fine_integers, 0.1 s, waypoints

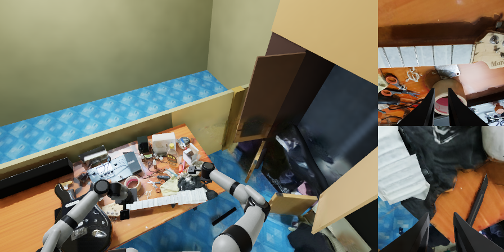R 486 -163 88, -3 0 -100, 98 -22 -3, 27. L 355 258 142, 14 1 -99, -10 100 0, 15. Camera -72 -32 1179, 68 -3 -73, -3 -100 1
48561,-16349,8765,-24350,-19547,340,2667,35483,25836,14200,-1454,30024,28,1455

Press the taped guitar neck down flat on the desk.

45810,-8429,9148,-23316,-20700,353,2878,36362,27640,9282,-1821,30831,-25,0
